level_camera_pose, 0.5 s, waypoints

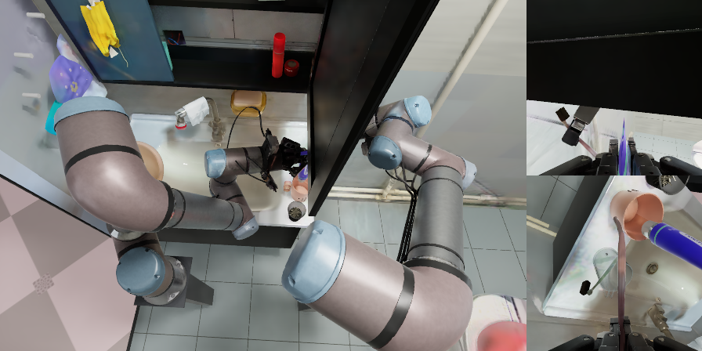R 225 743 545, -52 78 34, -82 -34 -47, 6. L 162 712 445, 94 24 25, 26 1 -97, 12. Camera 994, 2 89 46, 100 -2 0
R556686386448578534418466453006 L541678361594524525526501403012

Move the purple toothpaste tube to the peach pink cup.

R556686386448578534418466453000 L541696361594524525526500403000
